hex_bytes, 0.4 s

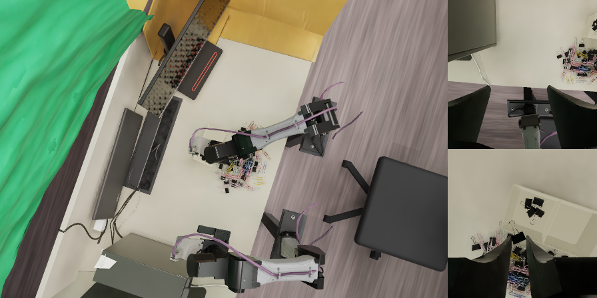R -34 1378 56, -57 82 -8, 9 16 98, 22. L -38 1151 -231, -44 89 11, 25 0 97, 87. Camera 1461, 0 100 6, 100 0 0

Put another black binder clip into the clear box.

8497D28E174072B982F07800800800800800800000
